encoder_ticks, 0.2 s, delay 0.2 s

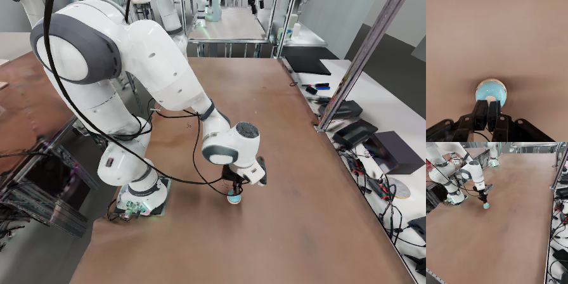R joints 1 -6 0 -159 0 154 6, 384 8 73, 1 0 -100, -8 -100 0, 0. Camera 294 -375 776, -2 69 -72, 100 3 0
2056,1983,2050,238,2051,3797,2116,0

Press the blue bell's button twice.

2055,2033,2048,247,2051,3833,2108,0
